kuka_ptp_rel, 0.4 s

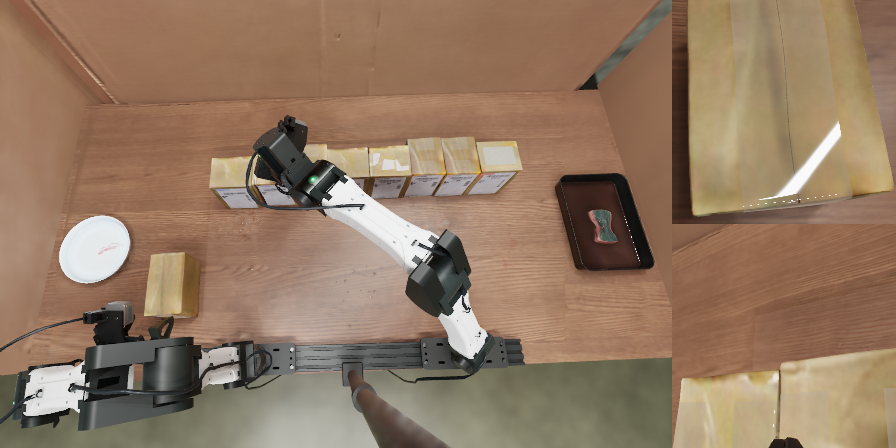R joints 48 126 118 -33 8 56, 434 188 217, 63 45 -63, 2 -82 -57, 0. L joints 95 91 59 -78 41 105, 90 456 129, 69 -18 -70, -10 -98 16, 93. Camera 34 43 908, 32 0 -95, -3 -100 -1

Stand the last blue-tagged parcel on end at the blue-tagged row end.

L: PTP_REL {A1 -1.69, A2 0.14, A3 -1.27, A4 2.85, A5 0.54, A6 -2.20}
L: GRIP(93.5)
